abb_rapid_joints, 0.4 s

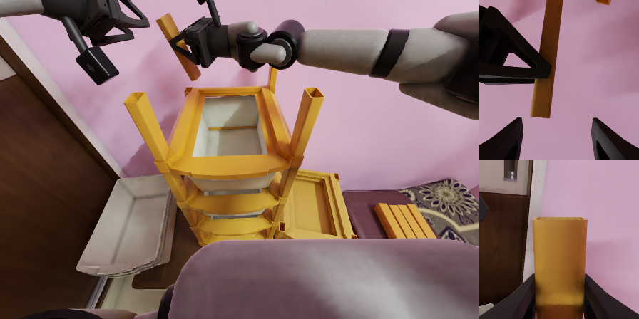R joints -79 25 -64 -97 72 0 -8, 533 199 631, 36 93 -4, 92 -34 18, 32. L joints -95 93 -67 -111 -56 -37 4, 471 259 666, 79 -44 -43, 27 87 -40, 49. Torso joints 418. Base. Camera 64 59 721, 69 1 -72, 0 -100 -1
T_ROB_R: MoveAbsJ [-79.1,25.3,-63.9,-97.4,71.5,0.3,-7.6], vmax, fine, tool0;
T_ROB_R: g_MoveTo 32.2;
T_ROB_L: MoveAbsJ [-94.8,93.2,-66.7,-110.9,-56.5,-36.7,4.4], vmax, fine, tool0;
T_ROB_L: g_MoveTo 48.6;
Set_torso [418.4];
Set_base [0.0,0.0,0.0];

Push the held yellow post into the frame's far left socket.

T_ROB_R: g_MoveTo 20.9;
T_ROB_L: MoveAbsJ [-93.7,88.9,-64.6,-109.6,-63.4,-34.5,6.6], vmax, fine, tool0;
T_ROB_L: g_MoveTo 49.6;
